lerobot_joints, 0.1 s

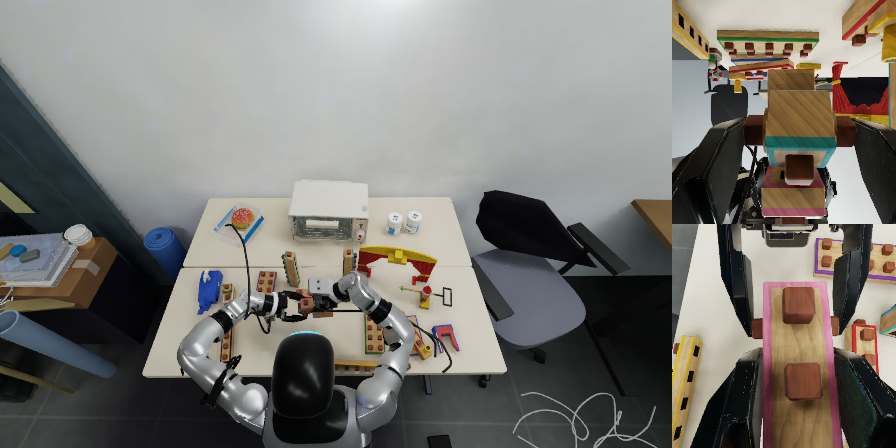R joints -80 -43 34 -4 29 58 70, 285 8 164, -4 71 -71, 100 6 1, 31. L joints -99 75 -100 -1 104 2 52, 286 42 135, 7 -87 -48, 100 6 2, 57. Camera -111 -44 1030, 63 -2 -78, -2 -100 1
{"right_j1.pos": -79.7, "right_j2.pos": -42.6, "right_j3.pos": 33.9, "right_j4.pos": -4.5, "right_j5.pos": 29.5, "right_j6.pos": 57.6, "right_j7.pos": 70.2, "right_grip.pos": 38, "left_j1.pos": -99.2, "left_j2.pos": 74.7, "left_j3.pos": -100.4, "left_j4.pos": -0.7, "left_j5.pos": 104.1, "left_j6.pos": 1.9, "left_j7.pos": 51.7, "left_grip.pos": 70}

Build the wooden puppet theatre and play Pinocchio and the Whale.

{"right_j1.pos": -79.7, "right_j2.pos": -42.6, "right_j3.pos": 33.9, "right_j4.pos": -4.5, "right_j5.pos": 29.6, "right_j6.pos": 57.7, "right_j7.pos": 70.3, "right_grip.pos": 21, "left_j1.pos": -105.0, "left_j2.pos": 73.4, "left_j3.pos": -102.0, "left_j4.pos": -2.9, "left_j5.pos": 105.5, "left_j6.pos": -8.2, "left_j7.pos": 50.8, "left_grip.pos": 54}
